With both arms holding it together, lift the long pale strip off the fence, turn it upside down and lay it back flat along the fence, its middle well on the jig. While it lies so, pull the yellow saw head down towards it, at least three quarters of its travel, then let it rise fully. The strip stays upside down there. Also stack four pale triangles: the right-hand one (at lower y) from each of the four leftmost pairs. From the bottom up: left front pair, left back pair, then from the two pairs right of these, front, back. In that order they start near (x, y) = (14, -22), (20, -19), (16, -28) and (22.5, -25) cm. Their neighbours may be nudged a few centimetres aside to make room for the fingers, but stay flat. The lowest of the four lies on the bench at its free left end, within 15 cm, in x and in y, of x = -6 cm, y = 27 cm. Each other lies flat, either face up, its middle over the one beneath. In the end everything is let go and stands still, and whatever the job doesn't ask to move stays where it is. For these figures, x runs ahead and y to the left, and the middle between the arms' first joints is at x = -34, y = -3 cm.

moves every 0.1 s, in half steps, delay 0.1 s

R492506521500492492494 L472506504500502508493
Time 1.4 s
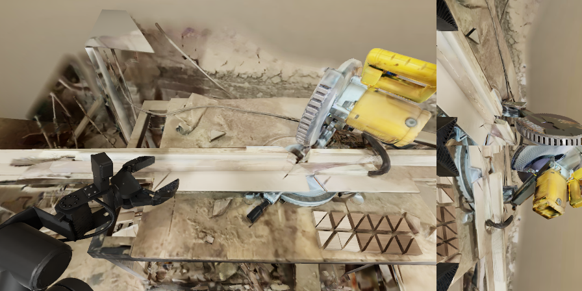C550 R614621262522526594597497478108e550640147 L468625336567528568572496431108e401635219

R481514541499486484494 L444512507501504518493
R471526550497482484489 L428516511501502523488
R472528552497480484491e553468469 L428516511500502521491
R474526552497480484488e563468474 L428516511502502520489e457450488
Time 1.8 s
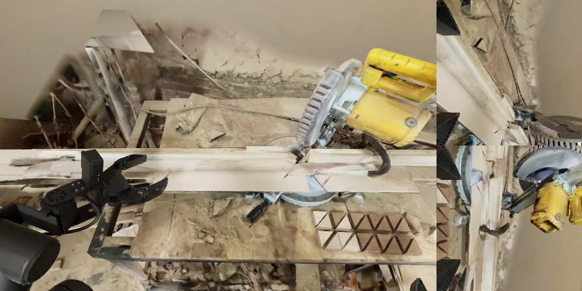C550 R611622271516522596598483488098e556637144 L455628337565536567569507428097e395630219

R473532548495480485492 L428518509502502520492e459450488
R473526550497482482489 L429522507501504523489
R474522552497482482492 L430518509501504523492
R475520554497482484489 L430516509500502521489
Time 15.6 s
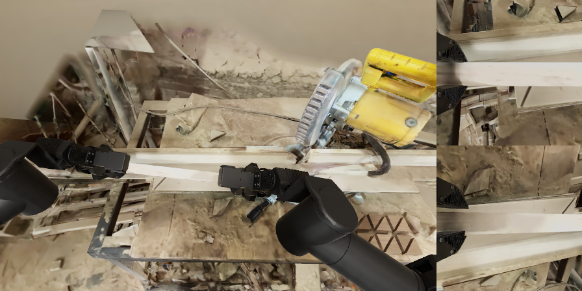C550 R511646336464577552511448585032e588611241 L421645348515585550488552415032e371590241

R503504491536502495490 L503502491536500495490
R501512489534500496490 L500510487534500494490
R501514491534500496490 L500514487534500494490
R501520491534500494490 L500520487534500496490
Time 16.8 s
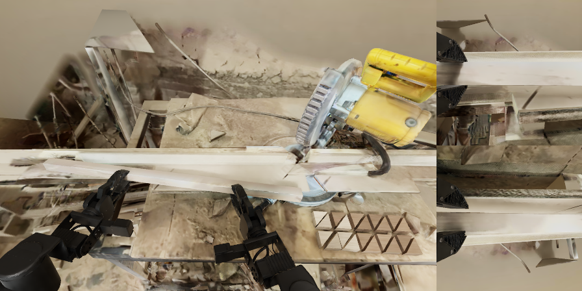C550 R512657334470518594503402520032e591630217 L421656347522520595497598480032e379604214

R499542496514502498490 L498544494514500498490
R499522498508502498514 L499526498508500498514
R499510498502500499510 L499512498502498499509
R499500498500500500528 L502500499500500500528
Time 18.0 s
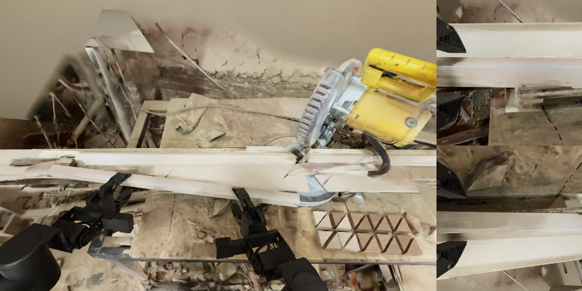C550 R513665333469548582507415552061e591627221 L421663346520552583493585448061e376599219

R495484504466498506500 L502492501466500506500
R497488503466500506500 L503490503466502506500
R495486506466500506500 L501490504464502507500
R500492506466500504500 L502492506466500506500
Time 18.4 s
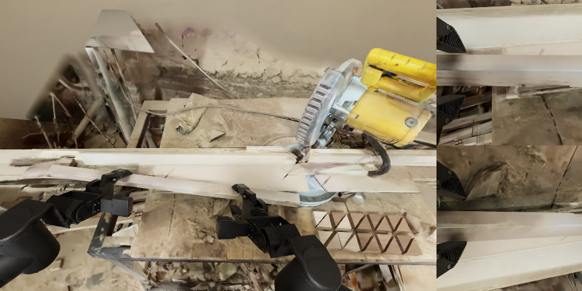C550 R512664332466567566510433574061e591622228 L421663345518574564490567426061e373596229

R500490508466500504500 L503490510466500506500
R500492506464500505500 L500494508466500506500
R500492508464500505500 L499492511466500506500
R500492508466502506500 L499494509466500504500
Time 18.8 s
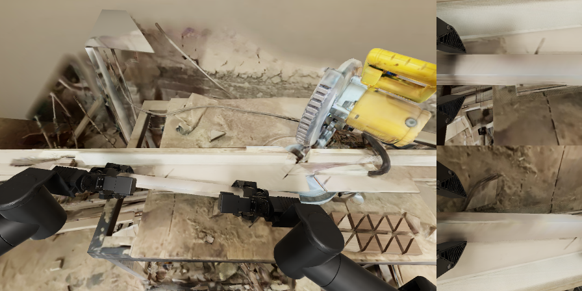C550 R512664332463582545512456589061e587616237 L421663344515590542487543411061e372592244

R500494508466502506500 L499494511466500506500
R500496506464500505500 L497496509466500506500
R500494506464500505500 L499496509466500506500
R500494508464500505500 L499496509464498507500
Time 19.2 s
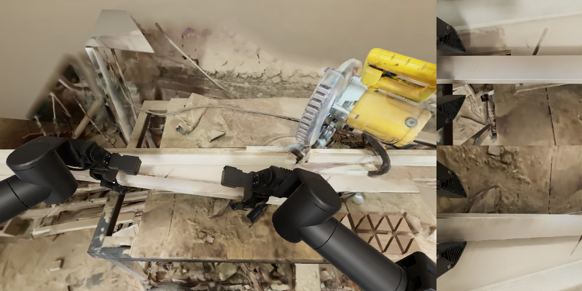C550 R512664332460589522513482598061e582610246 L421663345511598516486518403061e373588260

R500496506464500505500 L499496509464500507500
R500496506480500502480 L499498509480500504480
R499498504496500499480 L498500507496498501480
R497504497498500501464 L499502498500500500464
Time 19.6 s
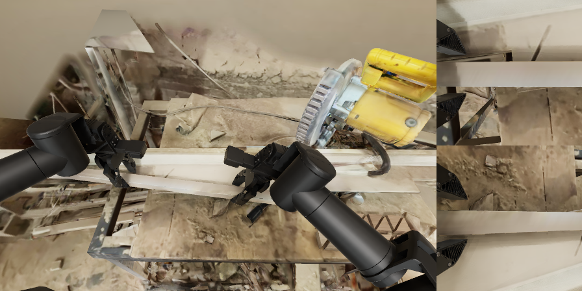C550 R512663334458591508514498599052e576604252 L421662346509600501486502401051e377584271

R497504497498500501473 L499502498500500500473
R497502497500498500482 L499502498500500500483
R499502496500500500487e505488503 L500500500500500500486
R499484498508500498487e518486497 L500484500508500500486
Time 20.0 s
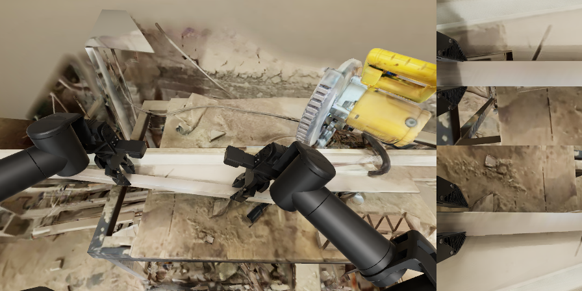C550 R512663334458590508514498599034e577604252 L421662346509600501486502401034e376584270

R499466498516498497487 L500466500516500497486
R501454502520498498490 L502454501520500496490
R501452502520500498490 L502452501520500496490
R500470500512500498490 L502470501512500498490
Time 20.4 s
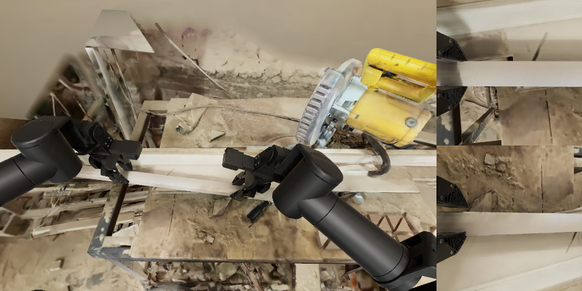C550 R512657333460590517514488598034e581603250 L421656346510599511486512402034e374586264

R501488502 L502488501
R501496502 L502496501
R501496502 L501496502
R501496502 L501496502
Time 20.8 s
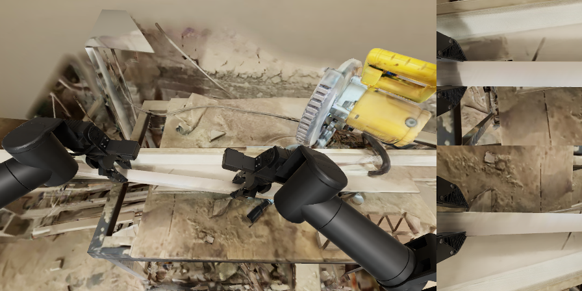C550 R512655333460590520514484598034e582603249 L421654346510598514487516402034e373587262

R501496502
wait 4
R500494500516500497490 L500496500514500498490
R500488500530500495490 L500490500530500495490
R498492494534500496490 L500492494534500494490
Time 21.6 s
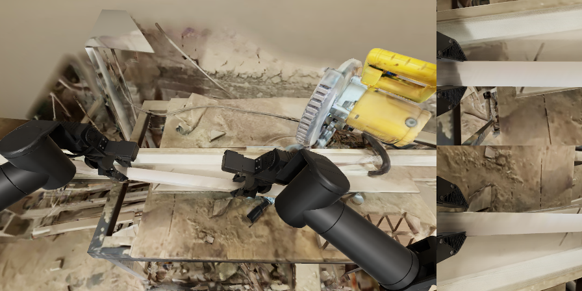C550 R512653334461588528513476596034e584604248 L421652347511597523487524404034e373588258

R498494494534500496490 L500494494536500495490
R500498492534500496490 L501496491534500496490
R500500492534500496490 L501498489534500494490
R500504492534500496490 L499504490534502494490
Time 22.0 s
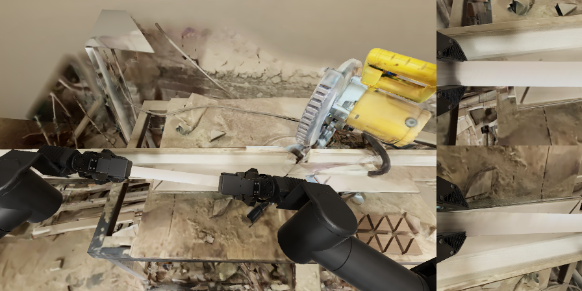C550 R512650335465577554512447584034e590610239 L421649347515584552488554416034e372594239

R500508492534500496490 L499508490532500495490
R500512492534500496490 L501512489532500495490
R500514494534500494490 L501516489532500495490
R500520492534500494490 L498522488532500495490
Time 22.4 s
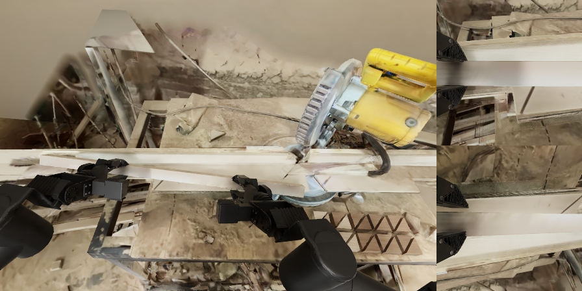C550 R512650334467561573509426566034e594617231 L421649347519566572491575434034e375598223

R500520492534500496490 L499522490532500495490
R500528492532500496490 L498530488532500495490
R498530492532500495490 L499534490532500495490
R498538492532500495490 L499542490532500495490
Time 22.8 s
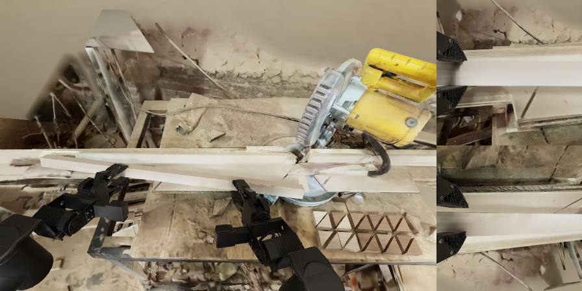C550 R512652334469540586506410544034e594623224 L421651347521543588493590457034e379602214

R498540494534500496490 L500542492532500495490
R498544494532500496490 L500546492530500495490
R500544494530500495490 L500546494527498494490
R499538496520500496490 L498544494520498496490
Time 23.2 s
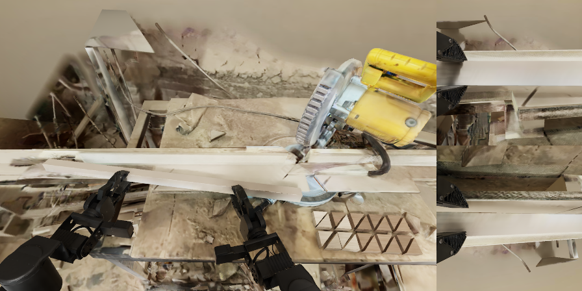C550 R512657334470520593503402522034e592628219 L421656347522522595496598479034e382607211

R497536497512500498490 L497540497511500497490
R498520499506502500514 L498522499506500498514
R498508499502502499508 L498512499500498500507
R498502499500500500527 L498504499500498500526
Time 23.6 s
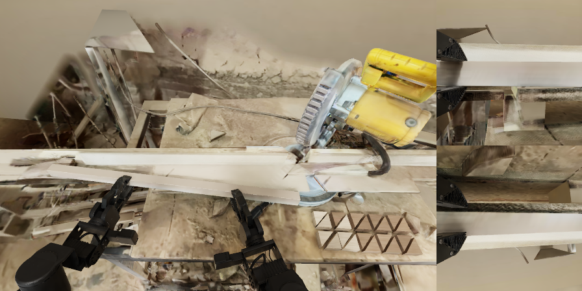C550 R512662334470512595502401514038e590631217 L421662346523514596498599487038e384612212

R499504498500500500521 L499504498500500500521
R488500483494500502515 L507500483494500502515
R479496467490500501506 L515496466488500502505
R477478473480498502500 L511478476480500502500
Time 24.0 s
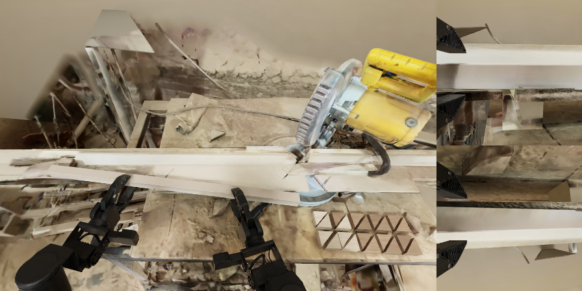C550 R510661331471515594502401516061e590630218 L423661343523517596498599483061e384610211

R487468491470498505500 L502466493472498504500
R496456522478498504500 L500462515478498504500
R502464541486496502500 L501470525484496503500
R502480556492494500500 L500486534492494502500
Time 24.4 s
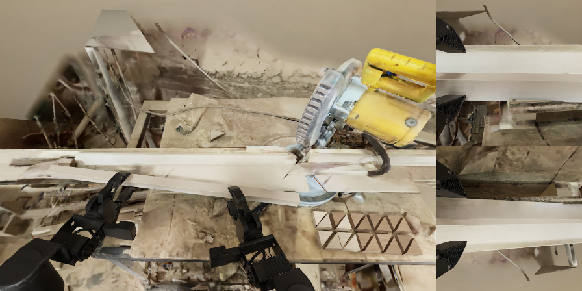C550 R509657332468530590504406533062e592627220 L423656344520533592496594467061e382606210

R506490567498494501500e492488528 L502492541498494501500
R507498571500494500500e488492529 L502500541498492501500
R508502569498494501500 L500502542498492501500
R508500567498494499500 L501502539498492499500
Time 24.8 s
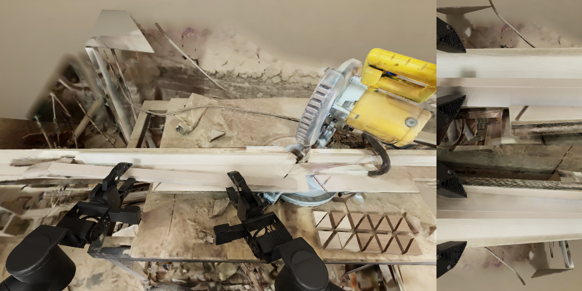C550 R508655346462532587503407536062e590624228 L424654353515536592497593464061e381610218

R510498566498494499500 L499502538498492499500
R507500556 L501502531498494501500
R508500546499498498500 L500502527498494501500
R504502532498496501500 L498504521
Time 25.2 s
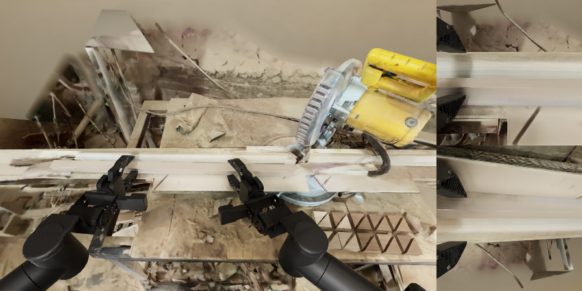C550 R509655357459533585501407537062e588621234 L424654360510537592499593463061e380614225

R504502528 L499504517
R504476499 L497478490
R501448470496500499500 L496452468496498499500
R498432459 L497438455494498500500
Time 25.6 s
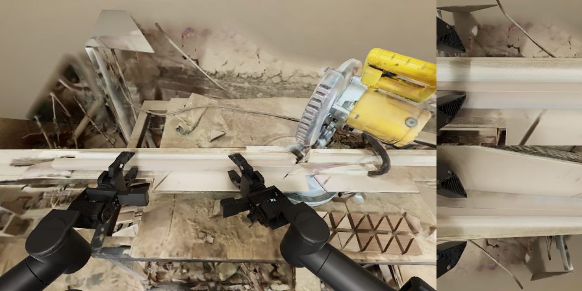C550 R510652358458535584500408539062e588619235 L424651360510538592500592462061e380614226

R500430458496500501500 L497438455
R498462473 L496464474
R498486492 L495494491
R501504498 L495506497
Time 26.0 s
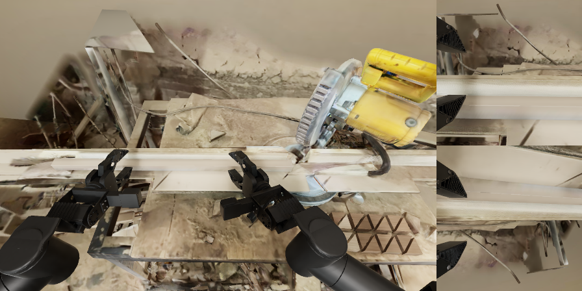C550 R509641352458536583501408540062e593616233 L424640354510539591500592461061e380610220

R501504498 L497506497
R499504498 L497506497
Re497508497 L497506497
L498504499
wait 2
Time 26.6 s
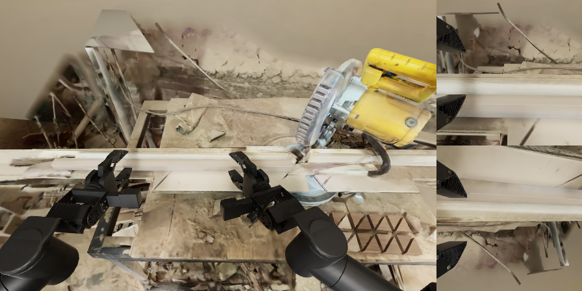C550 R510641352458537583501409541062e593616232 L424641353509540591500592460061e380609220

hold
R533466490504508499507
R565430480508516498507
R576410475510520497505
R574408475510520497500
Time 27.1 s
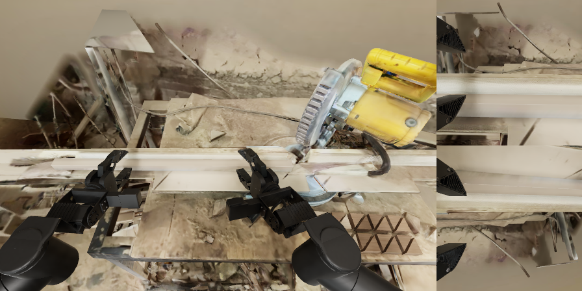C550 R518633349466535587503408538067e597615229 L424641353509540591500592460061e380609220

R572406474510520497500
R576406475510520497500
R574406475510520497500
R579408478510520497500
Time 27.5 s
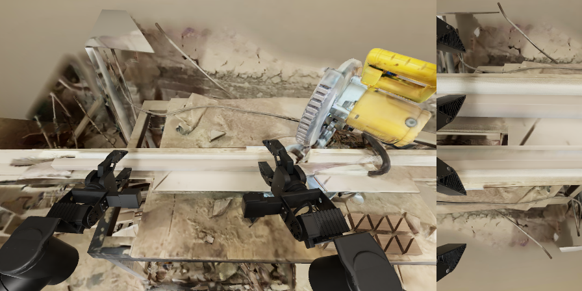C550 R534615344480531593506406532068e603610225 L423641353509540591500592460061e380609220

R578408482510520497500
R582410488509520495500e519474488
R581410490509518495507e517474488
R585414491510520497507
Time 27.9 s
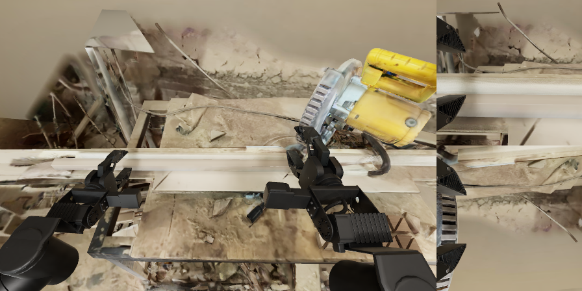C550 R552597340496526597508404526070e608603222 L423641353509540591500592460061e380609220

R589414496510520497505
R587416499510518497500
R595418503510518497500
R598420506508518498500
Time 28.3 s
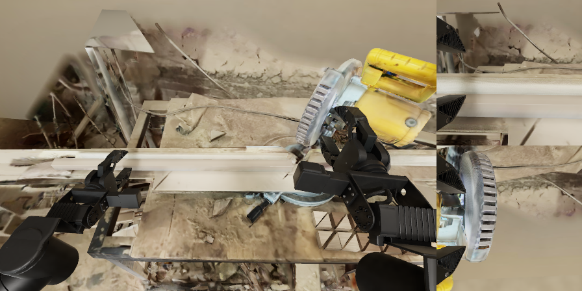C550 R570581340509520598509402519074e611597220 L423641353509540591500592460061e380609220

R598420508508520498500
R598420508508520498500
R595426511508518498500
R592428514508516498500
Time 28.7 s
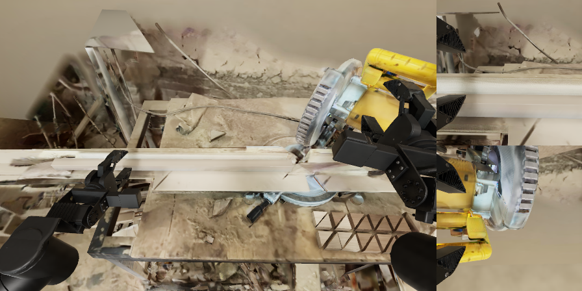C550 R589566342522515596510401513074e613591218 L423641353509540591500592460061e380609220

R570450523506512498500
R548468527504508499500
R529484527
R520490525
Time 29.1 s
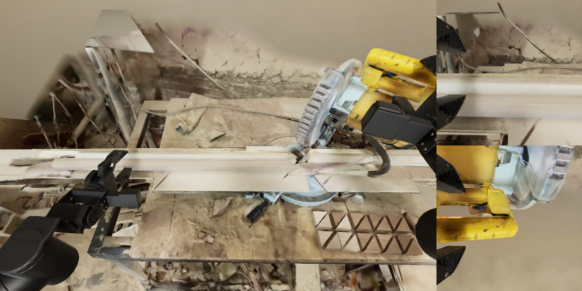C550 R599560347527513595510401510074e613588219 L423641353509540591500592460061e380609220

R513496523
R508500520
R507498515
R506498513
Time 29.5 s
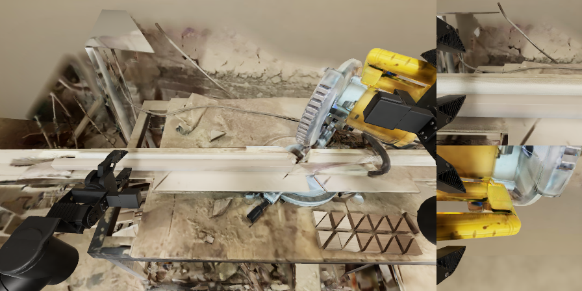C550 R602559351528512595510401510074e612588221 L423641353509540591500592460061e380609220

R503498511
R503500511
R504500513
R503500510
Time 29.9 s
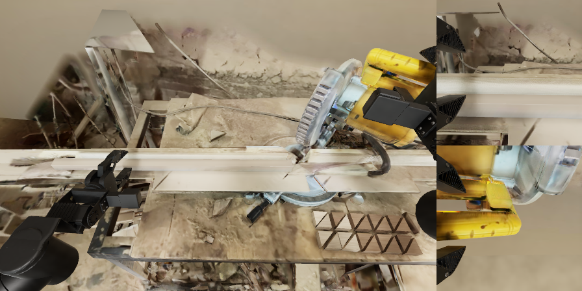C550 R603560354528512595510401510074e612588223 L423641353509540591500592460061e380609220

R501498504500502500474
R500498500500502500474
R500498500500500500460
R501498502500500500465
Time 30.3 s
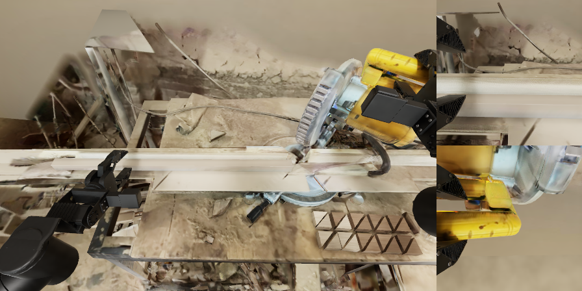C550 R602560355528512595510401510046e611588224 L423641353509540591500592460061e380609220

R502498501500500500475
R502504501500502500484
R502504501500502500484
R502504501500500500484
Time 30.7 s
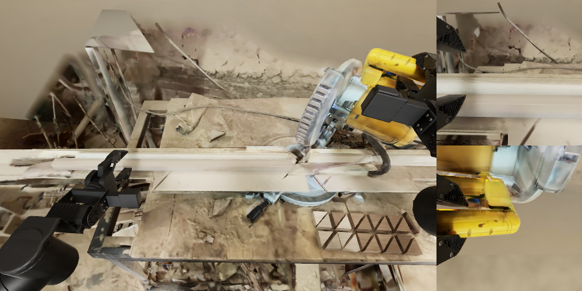C550 R602559355528512595510401509037e611588224 L423641353509540591500592460061e380609220

R502504501
R502504501
R502504499
R502504499
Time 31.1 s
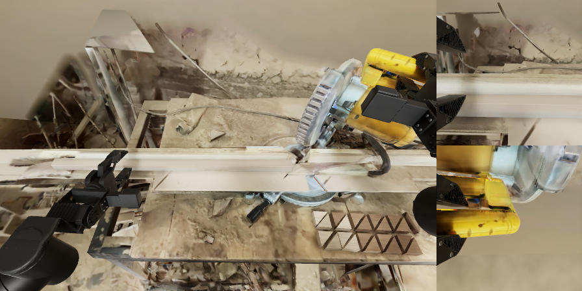C550 R602559355528512595510401509037e611588223 L423641353509540591500592460061e380609220

R487516483505502494490
R469528466509502489490
R457538456510500486490
R457542456513498488490
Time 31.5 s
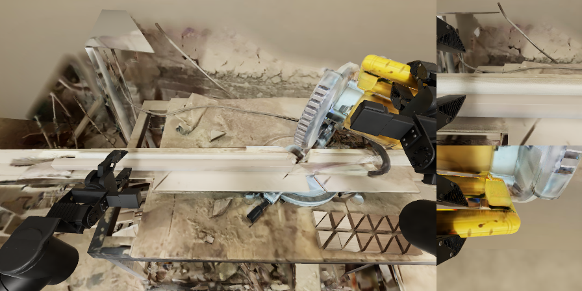C550 R598562350530505595505400504037e612591222 L423641353509540591500592460061e380609220

R458544458513498488490
R459546460511500488490
R461550460511500488490
R461552462510500486490
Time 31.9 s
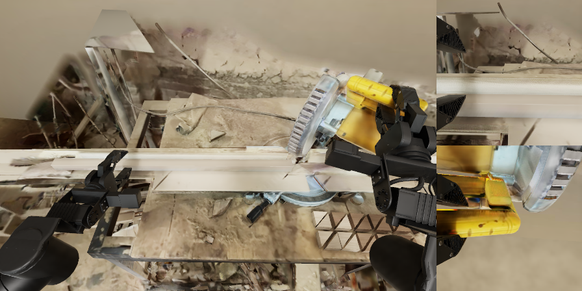C550 R590569342529492595495400494038e612598217 L423641353509540591500592460061e380609220

R461554462510500486490
R462556464511498488490
R462560465509498489490e485554477
R462562465509500489490e481558479
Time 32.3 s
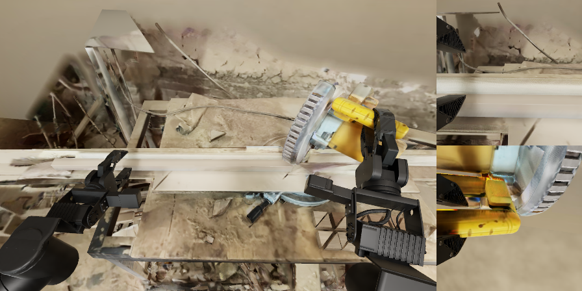C550 R582578334528478594483403483038e610606213 L423641353509540591500592460061e380609220

R465564469509500489490
R466566471511498488490
R467568473511498488490
R467572473509500489490
